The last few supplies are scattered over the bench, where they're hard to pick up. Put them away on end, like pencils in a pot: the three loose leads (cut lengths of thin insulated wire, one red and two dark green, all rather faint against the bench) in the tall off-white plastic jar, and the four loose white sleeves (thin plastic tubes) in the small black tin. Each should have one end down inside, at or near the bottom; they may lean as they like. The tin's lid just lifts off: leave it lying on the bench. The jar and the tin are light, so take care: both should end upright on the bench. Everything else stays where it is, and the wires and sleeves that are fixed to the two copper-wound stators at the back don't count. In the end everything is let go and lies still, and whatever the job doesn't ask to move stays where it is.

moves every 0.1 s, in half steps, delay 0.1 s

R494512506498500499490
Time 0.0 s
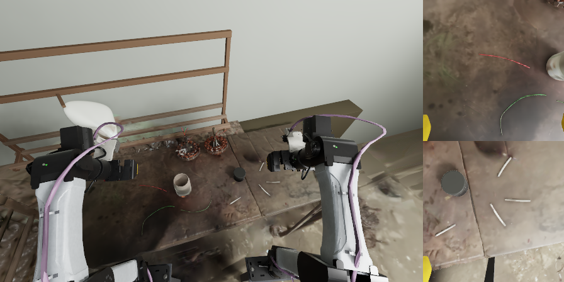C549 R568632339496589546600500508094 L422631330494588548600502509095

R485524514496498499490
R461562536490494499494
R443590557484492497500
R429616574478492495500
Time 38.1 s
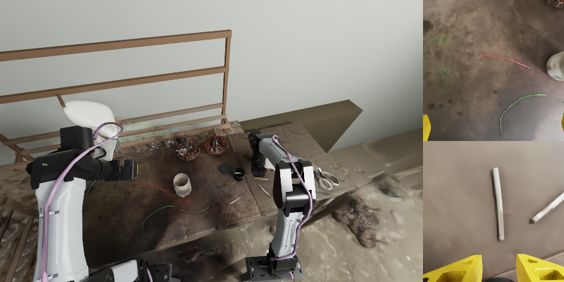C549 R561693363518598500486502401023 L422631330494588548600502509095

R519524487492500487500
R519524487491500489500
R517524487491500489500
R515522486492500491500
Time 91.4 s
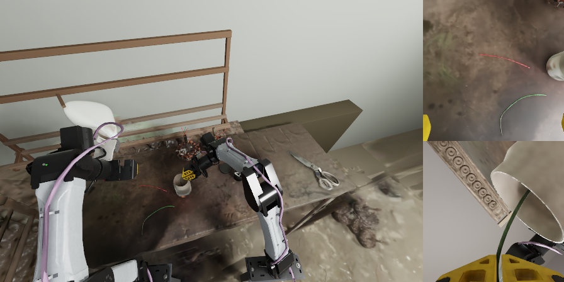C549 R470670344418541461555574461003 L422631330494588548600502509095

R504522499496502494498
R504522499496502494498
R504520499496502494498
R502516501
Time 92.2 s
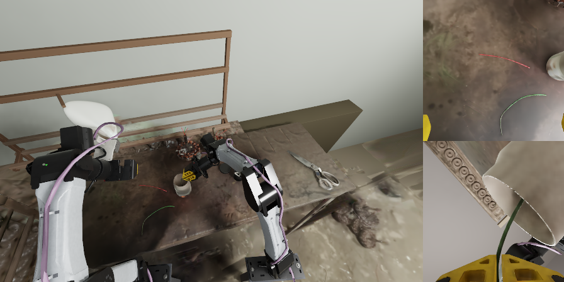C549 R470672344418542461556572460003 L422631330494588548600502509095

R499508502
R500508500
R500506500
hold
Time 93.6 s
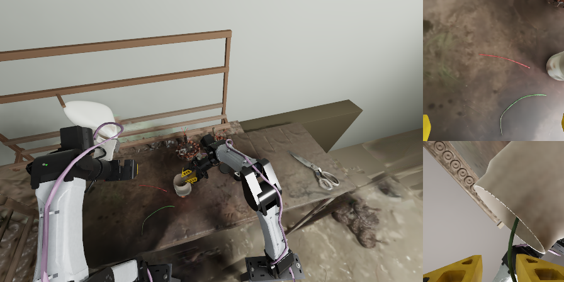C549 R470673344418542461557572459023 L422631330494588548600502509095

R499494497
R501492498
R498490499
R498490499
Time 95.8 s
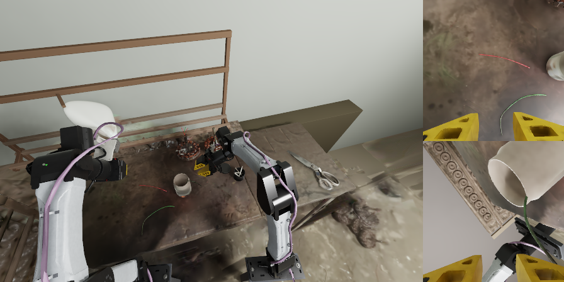C549 R487661347418550473556577470023 L422631330494588548600502509024

R620468493562506459500 L503512505498494499500
R629482498557506454500 L505524510497488497500
R633484498555506449500 L511556525494468494500
R637482495552506445500 L513582538492448493500
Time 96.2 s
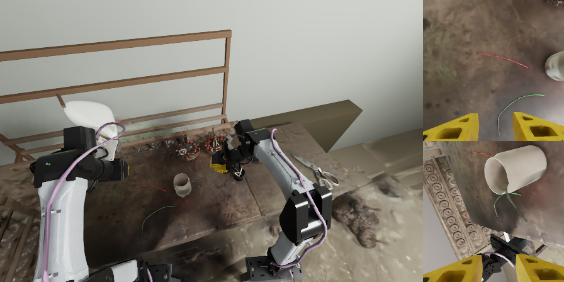C549 R507648345426567500567574494023 L424634330494589546599500513024

R640478491549506442500 L512596548490430491500
R642478492545506441500 L506596557492418491500
R646478491540506437500 L501596559492410491500
R647474494537504434500 L500598557492408491500
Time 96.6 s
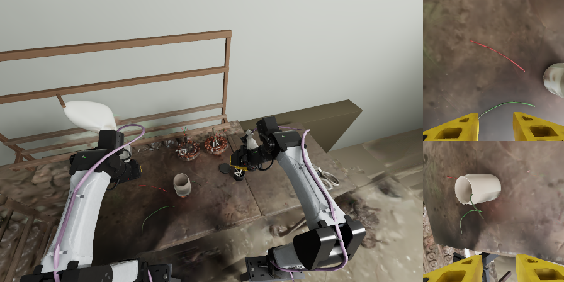C549 R528641342444579522582557507023 L428651337487593534591497542024

R649468495535504432500 L502598551492406493500
R652464493531504430500 L503600547492406493500
R649470490527506431500 L505600544491410495500
R644472491521506431500 L506600540491416495500
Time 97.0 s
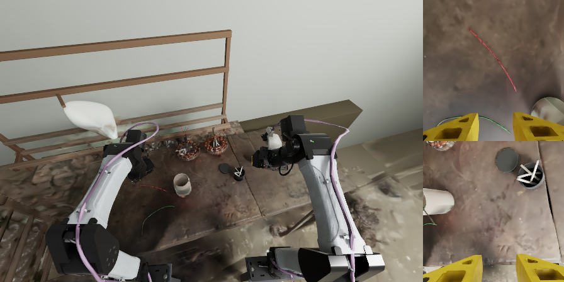C549 R549634341468586540595530510023 L430667346481596520566498575024

R620484493513504441500 L503582530492430497500
R602488498509504448500 L502564526496442499500
R571496502504502461500 L500532519502460501500
R549498504503502472500 L498514514503474503500
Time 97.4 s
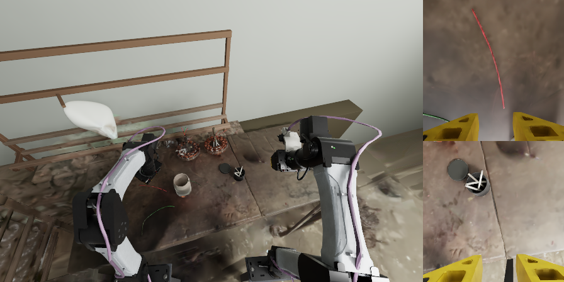C549 R564631339488588547599508509023 L431680350481598509541500591024

R532498506502500480500 L496502507501484504500
R525500508501502485500 L494502504498490506500
R520502511499502489500 L496502501496494505500
R520502511499502489500 L494504498496496505500
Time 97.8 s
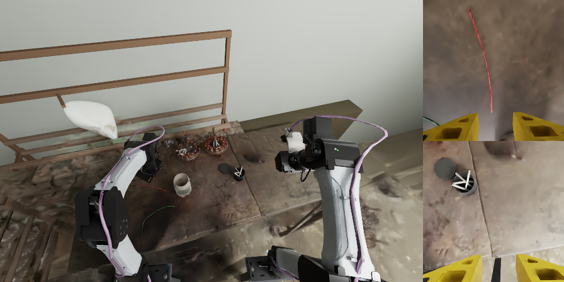C549 R565631338492587548599504510023 L431680351481598511536497593024

R518502510499502489500 L495504496496498507500
R518502510499502491500 L495504496496498507500
R515502511498502493500 L495504496496500505500
R511502512 L496504494
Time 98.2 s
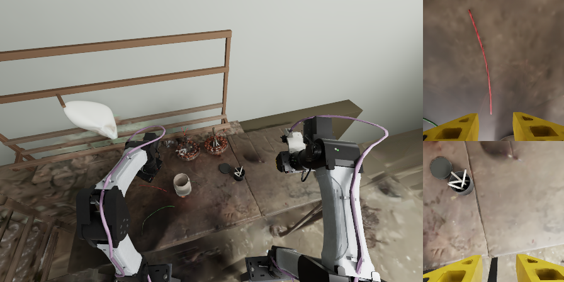C549 R567631338494588548600501509023 L431680352479597510535498593024

R505502510 L496500494
R503500505 L497500495
L497500495
R499496502
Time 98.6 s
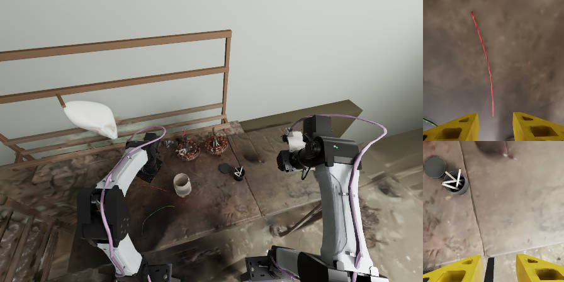C549 R568631339496588547600500509023 L431680351478597509535499594024

hold
hold
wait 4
L509528497
L518558491
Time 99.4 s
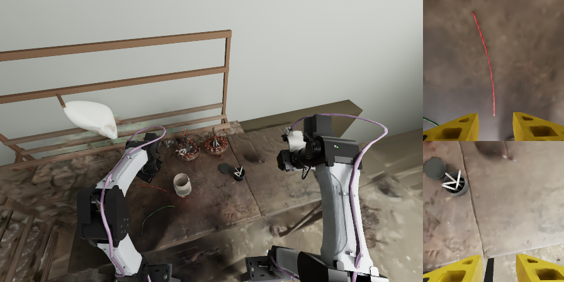C549 R568631340496588547600500509023 L431680351478597509535499594024

L518562491
L521570492
L522568503504496499500
L520564502504496499500
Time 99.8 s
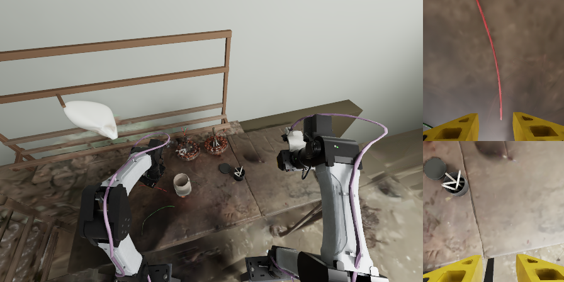C549 R568631340496588547600500509023 L434690348478597507537501593024

L519564500
L516554503506496500500
L514548502506496500500
L512542502
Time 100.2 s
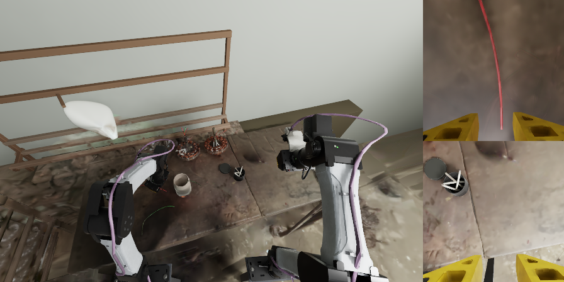C549 R568631340496588547600500509023 L436698347478597507536501593024

L510538501
L507532498
L504530499
L503530499
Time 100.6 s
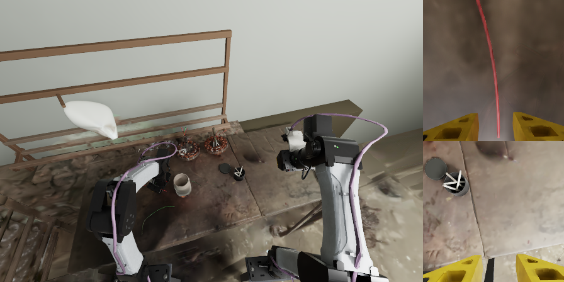C549 R568631340496588547600500509023 L437702348478597508536500593024

L503530499
L501530496
L502524494
L502518494
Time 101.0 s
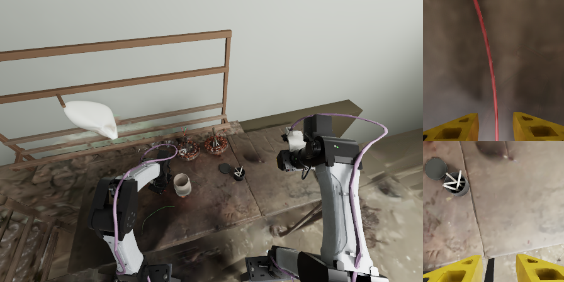C549 R568631340496588547600500509023 L437705348478597508536500593024

L502514494
L502512494
L502512494
L502510494
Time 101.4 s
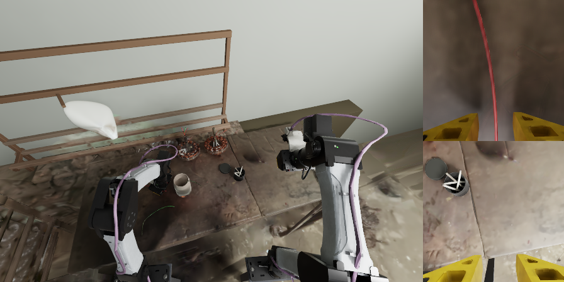C549 R568631340496588547600500509023 L437705348478597509535499594024

L501508496
L499504497
hold
hold
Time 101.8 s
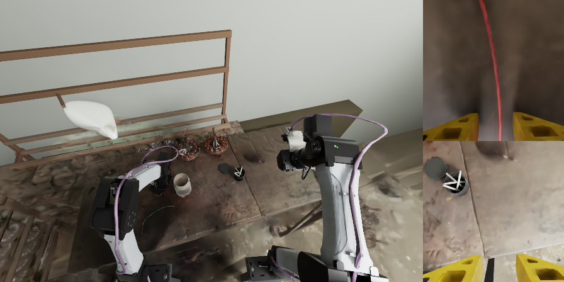C549 R568631340496588547600500509023 L438707347478597508535500594024

L500502500
L500506500
L500506500
L500506500
L500504500
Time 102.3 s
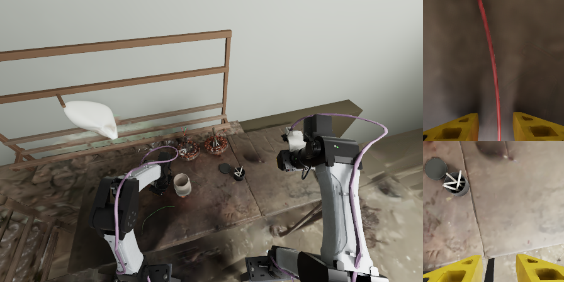C549 R568631340496588547600500509023 L438707348478597509535499594024

L500504500
L500504500
L500504500
L500504500
L500504500
L500504500
L500504500
L500504500498500499476
L500504500498500499476
L502504501501500498492
L503502499
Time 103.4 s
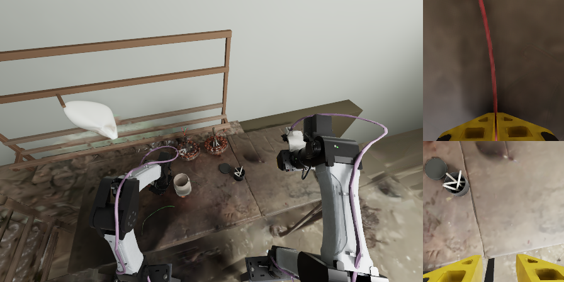C549 R568631340496588547600500509023 L437707347477597508535500594001

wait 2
L505490504499500496500
L506476506499500491500
L521436520501498473500
L536396531501494454500
L549364537502492437500
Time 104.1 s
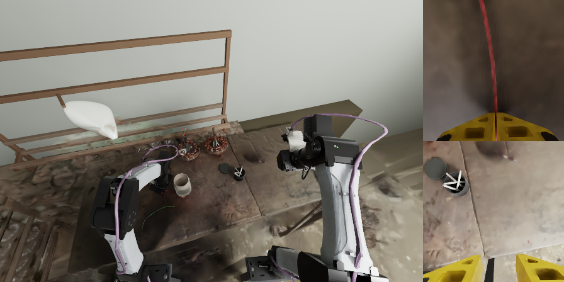C549 R568631340496588547600500509023 L440702350485598508534498594001

L554350528500492429500
L565348509496494423500
L573348497493496420500
L578348492492496417500
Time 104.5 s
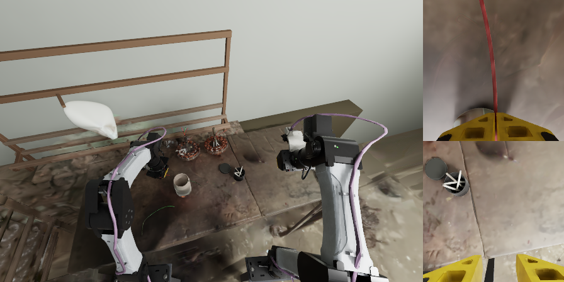C549 R568631340496588547600500509023 L446681359516598512526484595001

L580354488490496415500
L582362483489494412500
L585364480490494410500
L587364472490492408500
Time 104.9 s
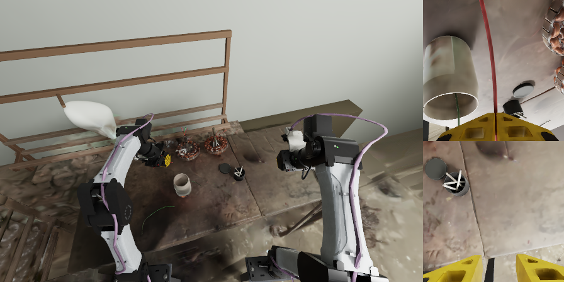C549 R568631340496588547600500509023 L455662361549586512516477596001

L588362470493490407500
L584378456495490408500
L579384446500490410500
L565404437506490424500
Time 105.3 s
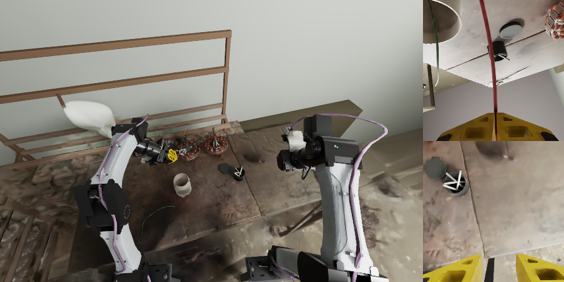C549 R568631340496588547600500509023 L467654356578562509502482598001

L550412443514492437500
L535422463518494453500
L523432480518498466500
L515440494516500476500
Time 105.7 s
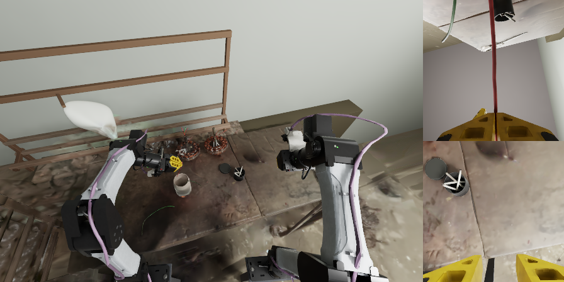C549 R568631340496588547600500509023 L472650348588546513494484598001

L511446493514502482500
L509448490513502485500
L509450486511502485500
L509450486511502487500
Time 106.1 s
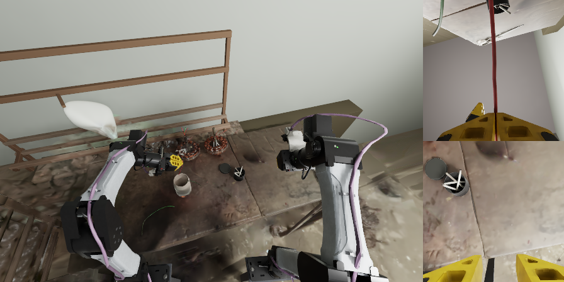C549 R568631340496588547600500509023 L472649349589543515493482598001

L509450484511502487500
L507454485510502489500
L505466491507502492500
L501486496502502494500
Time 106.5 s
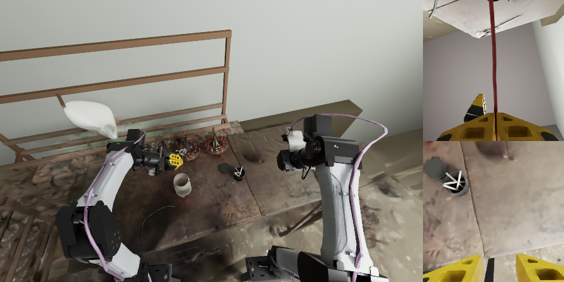C549 R568631340496588547600500509023 L473643348591539516492478597001

hold
L499502504
L499504504
L496504505
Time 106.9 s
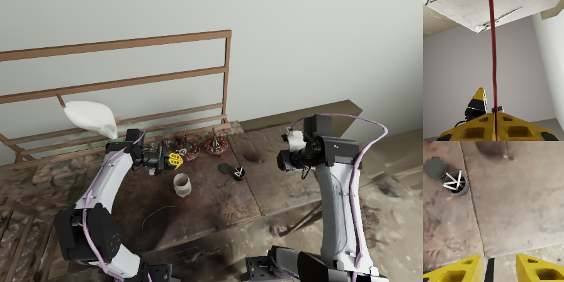C549 R568631340496588547600500509023 L474642347592536516493477597001

L496504505
L496504505
L498506506
L499506504
L499504502
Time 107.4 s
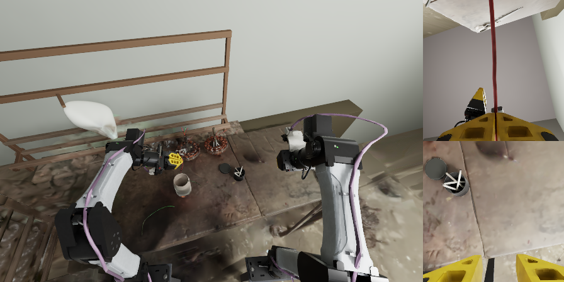C549 R568631340496588547600500509023 L473642348592537515493478597001

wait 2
L508510484
L515520467
L513546466
L507558473
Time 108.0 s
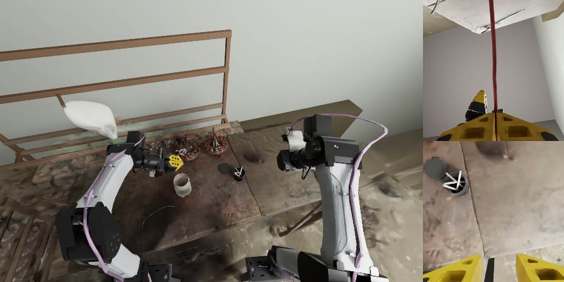C549 R568631340496588547600500509023 L473646346592537515492480598001

L501570492508498503500
L496576501508498503500
L494570506509500503500
L496548507509500503500
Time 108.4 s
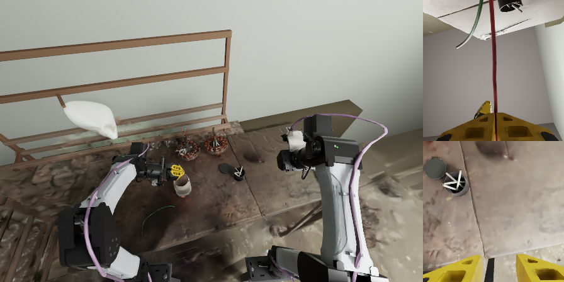C549 R568631340496588547600500509023 L474657343592537515492481598001

L495548509508500503500
L492546506
L492546504
L493544502
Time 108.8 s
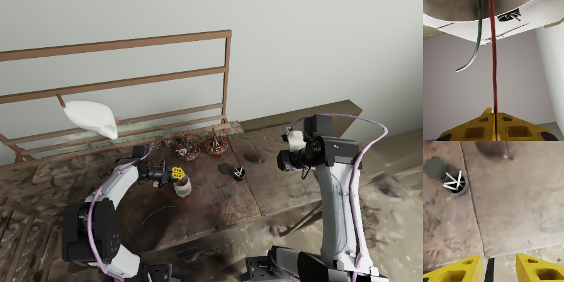C549 R568631340496588547600500509023 L473663344592537516492478597001

L496538499
L496532499
L496530499
L497530497
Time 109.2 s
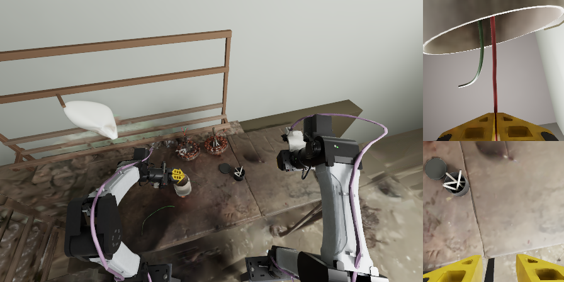C549 R568631340496588547600500509023 L472667345592537516492477597001

L497532495
L497528495
L499522496
L499516496
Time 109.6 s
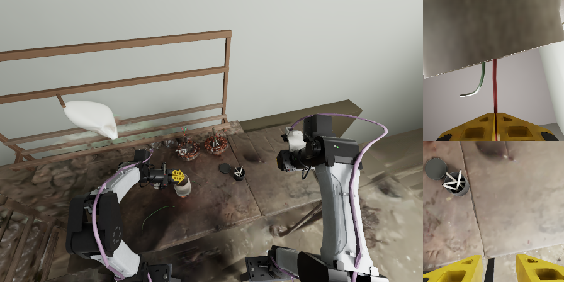C549 R568631340496588547600500509023 L472670345592537516492477597001

L500512494
L501512492
L501514492
L500510494
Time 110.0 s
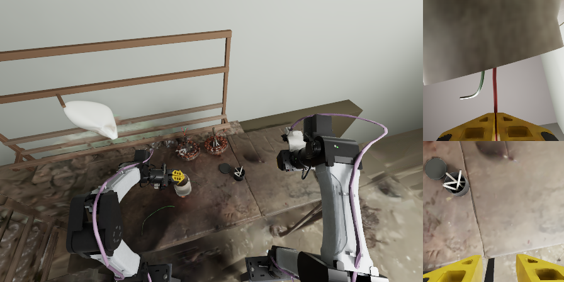C549 R568631340496588547600500509023 L472671345592537516492477597001

L499506497
hold
hold
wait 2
L500500500497500501523
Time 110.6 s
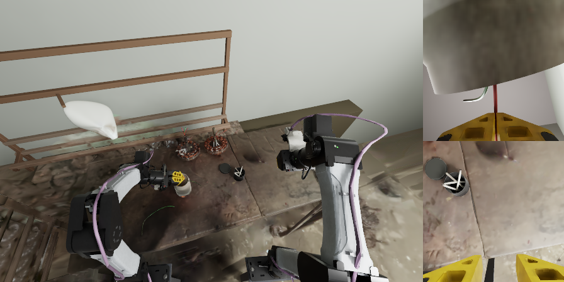C549 R568631340496588547600500509023 L472671345592537516492477597001

L500500500497500501523
L500500500499500502516
hold
hold
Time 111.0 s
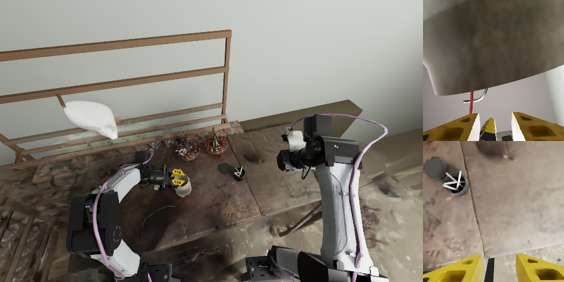C549 R568631340496588547600500509023 L472672345591537516492477597023

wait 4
L502496501
L502496501
L502496501
L502496501
hold
L502496501
hold
hold
L486492498
L470484494
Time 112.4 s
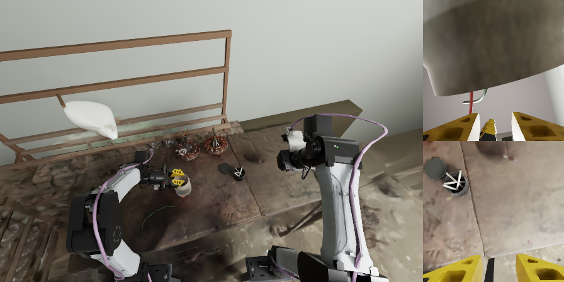C549 R568631340496588547600500509023 L472671345591538516492477597023

L448478485508508509500
L432478476513516519500
L435498460522528537500
L447516443526540549500
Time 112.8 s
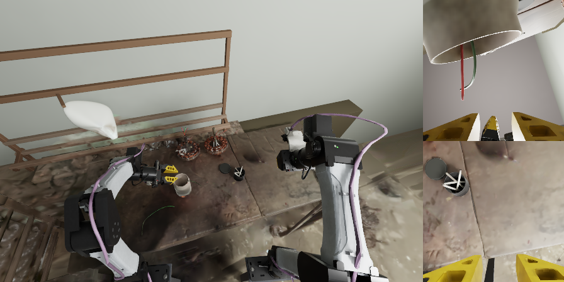C549 R568631340496588547600500509023 L462666346588544518498467594023

L455532432528546556500
L452534434532550561500
L443530437536550564500
L437522441541550566500
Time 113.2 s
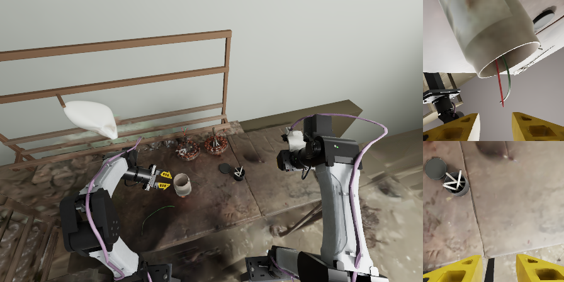C549 R568631340496588547600500509023 L456670338576565508528457586023

L435518443543550567500
L433526442543550567500
L431534441539548568500
L428538449541548568500
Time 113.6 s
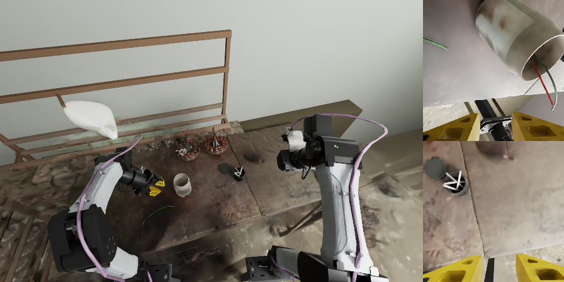C549 R568631340496588547600500509023 L448672330554584509560454565023

L426536457543548569500
L422532462544550569500
L421528465546550570500
L420526469546550570500
